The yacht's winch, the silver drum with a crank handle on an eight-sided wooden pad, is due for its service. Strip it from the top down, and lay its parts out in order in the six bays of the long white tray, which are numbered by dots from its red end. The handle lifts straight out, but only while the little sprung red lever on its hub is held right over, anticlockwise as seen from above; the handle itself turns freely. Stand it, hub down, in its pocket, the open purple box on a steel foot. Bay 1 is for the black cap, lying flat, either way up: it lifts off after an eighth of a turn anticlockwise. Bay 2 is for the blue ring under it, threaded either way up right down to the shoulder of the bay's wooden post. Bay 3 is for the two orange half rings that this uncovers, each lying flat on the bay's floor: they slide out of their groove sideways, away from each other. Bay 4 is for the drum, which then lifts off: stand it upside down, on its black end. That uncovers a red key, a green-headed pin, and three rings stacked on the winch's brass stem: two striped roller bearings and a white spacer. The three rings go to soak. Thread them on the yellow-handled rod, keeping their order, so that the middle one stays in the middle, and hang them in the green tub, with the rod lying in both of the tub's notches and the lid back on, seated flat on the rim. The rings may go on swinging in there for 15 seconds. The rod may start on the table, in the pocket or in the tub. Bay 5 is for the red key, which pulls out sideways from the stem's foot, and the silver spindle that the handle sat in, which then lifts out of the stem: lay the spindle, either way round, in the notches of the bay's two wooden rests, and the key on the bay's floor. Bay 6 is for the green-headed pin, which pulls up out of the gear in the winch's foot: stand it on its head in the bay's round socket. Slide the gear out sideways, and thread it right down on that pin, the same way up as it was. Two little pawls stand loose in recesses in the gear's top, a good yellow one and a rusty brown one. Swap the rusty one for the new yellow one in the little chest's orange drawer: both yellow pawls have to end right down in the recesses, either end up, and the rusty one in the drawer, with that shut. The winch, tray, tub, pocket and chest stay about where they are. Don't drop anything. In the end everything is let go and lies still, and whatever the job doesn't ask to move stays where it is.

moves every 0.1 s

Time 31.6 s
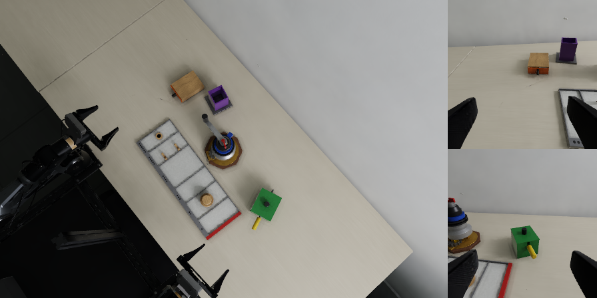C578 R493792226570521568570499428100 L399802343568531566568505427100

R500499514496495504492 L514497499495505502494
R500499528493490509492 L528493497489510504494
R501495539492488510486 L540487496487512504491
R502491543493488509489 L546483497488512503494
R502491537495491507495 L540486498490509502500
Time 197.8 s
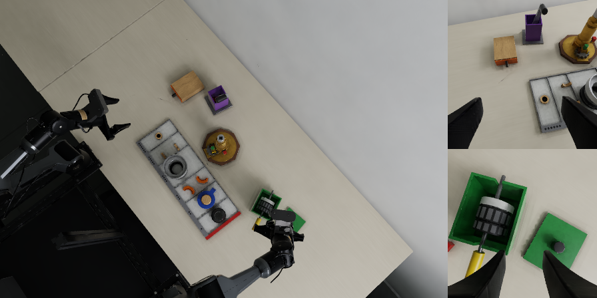C578 R548823253509591540598499482040 L416790343567566533544500410087

R532504501504484500500
R521502500504489500500
R515505501503491500500
R512507501503493499500
R512508501503493499500
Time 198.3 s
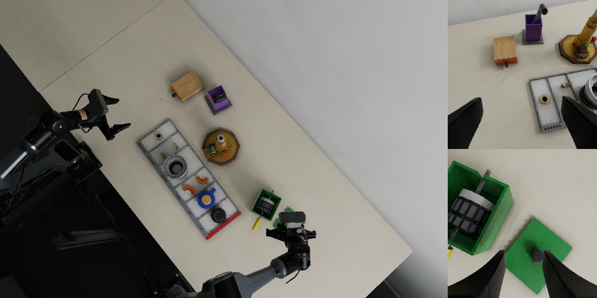C578 R556827253502590543600499496040 L416790343567566533544500410087

R511506501503494500500
R510504501503495500500
R509503501503496500500
R508502501503496500500
R508502501503496500500
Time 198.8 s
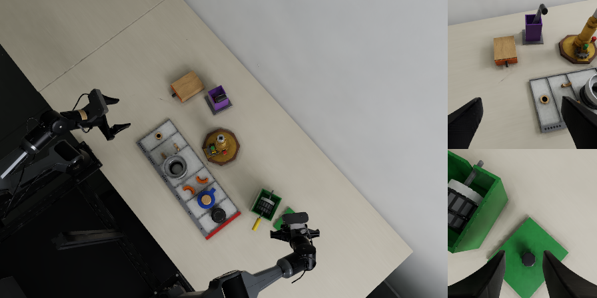C578 R559830253500589545600499503040 L416790343567566533544500410087

R508502500503496500500
R506501500502497500500
R504499500
R503497501
R502496501
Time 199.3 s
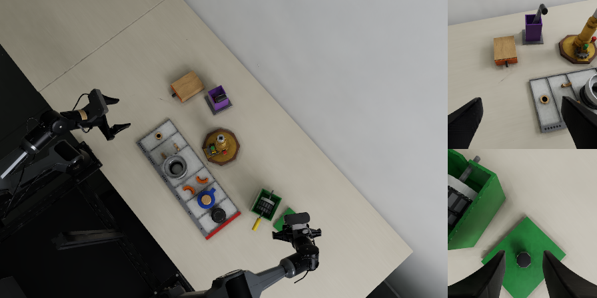C578 R560831253498589545600499506040 L416790343567566533544500410087

R502496500
R502497500
R502497500
R501498501
hold
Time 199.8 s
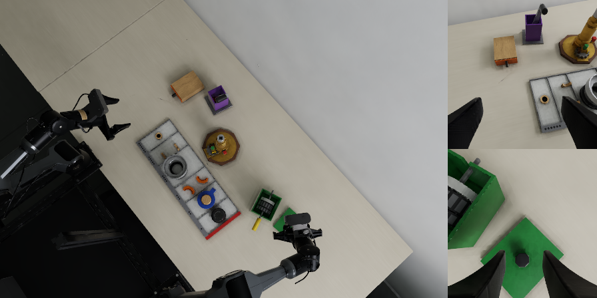C578 R561830253498589546600499506040 L416790343567566533544500410087

hold
hold
hold
R499508499
R499515499
R498519499
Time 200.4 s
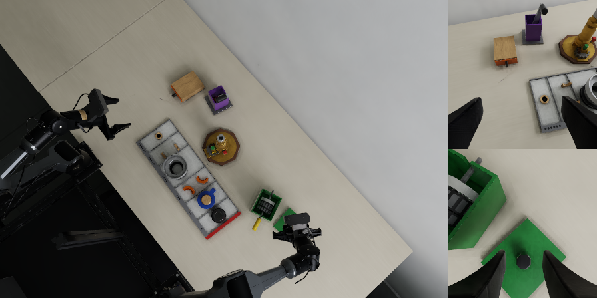C578 R560832253497588547600500507040 L416790343567566533544500410087

R499515498
R500514498
R501512498
R501513498
R501513498
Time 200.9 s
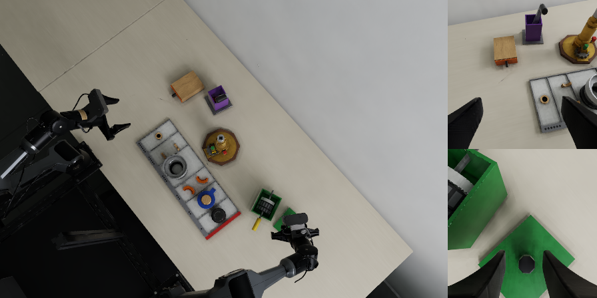C578 R560836253496588547600500508040 L416790343567566533544500410087

R501513498
R501513499
R501511499
R501508498
R500505498
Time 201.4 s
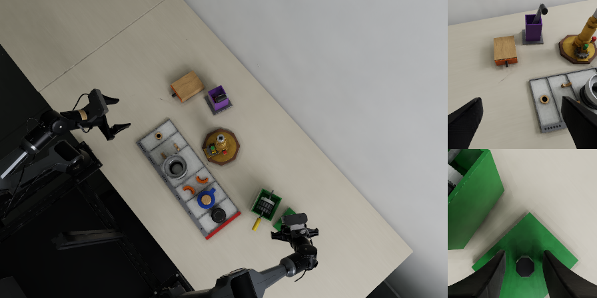C578 R560839253497588547600500507040 L416790343567566533544500410087

R500504498
R500504498
R500504498
R501503499
hold
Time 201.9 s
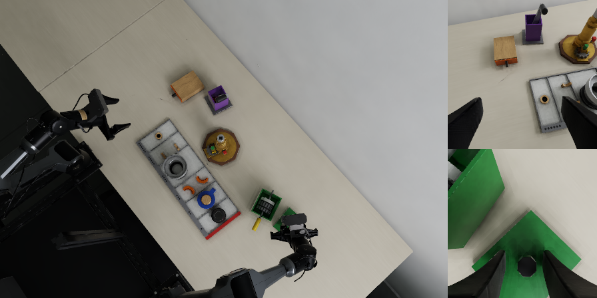C578 R560840253497588547600500507040 L416790343567566533544500410087

hold
hold
hold
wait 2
R499500500500500500494
R499500500500500500494
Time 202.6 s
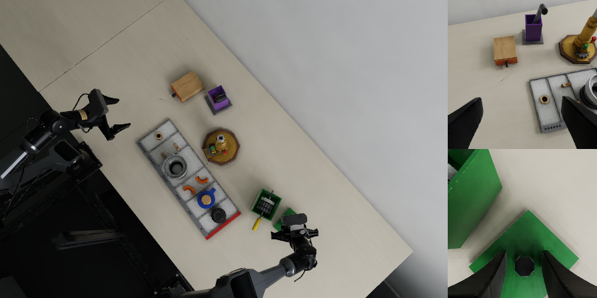C578 R560841253498588547600499506036 L416790343567566533544500410087

R500500500500500500488
R500499500500500500488
R500499500500500500488
R500499500500500500488
R500499500500500500488
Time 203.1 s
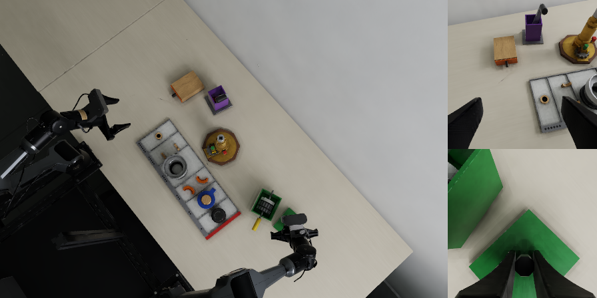C578 R560841253498589547600499506018 L416790343567566533544500410087

R500499500500500500490
R500499500500500500494
R501499500500500500494
R500499500500500500494
R500499500500500499504
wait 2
R499476500
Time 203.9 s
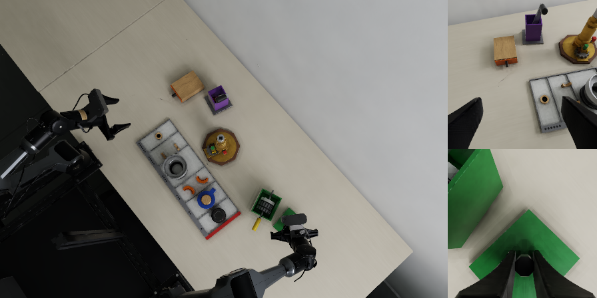C578 R560840253498589547600499506018 L416790343567566533544500410087

R499452500
R490442505500498501500
R482443511500495502500
R471462518500492504500
R464479524499490504500
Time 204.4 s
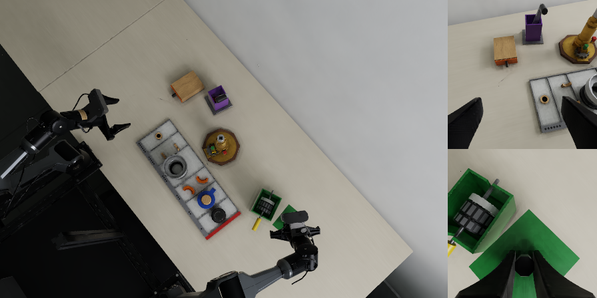C578 R556822256496588547600500510018 L416790343567566533544500410087

R460489527499490505500
R469494519498493504500
R469495518498493504500
R468495519498492504500
R467494518498492504500
